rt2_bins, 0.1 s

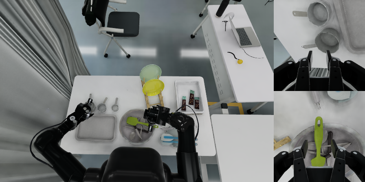R 339 -97 115, 0 -1 -100, -97 24 0, 56. L 443 358 166, 45 14 -88, -85 37 -37, 30. Camera 75 -9 1268, 41 2 -91, 4 -100 -1

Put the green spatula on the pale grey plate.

0 129 133 128 129 127 128 90 128 128 128 128 128 128 168
